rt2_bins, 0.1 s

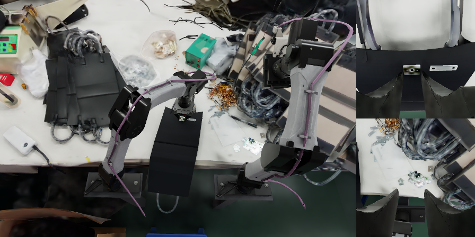R 278 -303 314, 47 0 -88, 0 -100 0, 36. L 288 -11 52, 14 3 -99, -14 -99 -5, 26. Camera -163 -8 913, 46 2 -89, 2 -100 -1

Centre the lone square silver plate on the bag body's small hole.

0 128 128 128 128 128 128 149 128 128 128 128 128 129 154
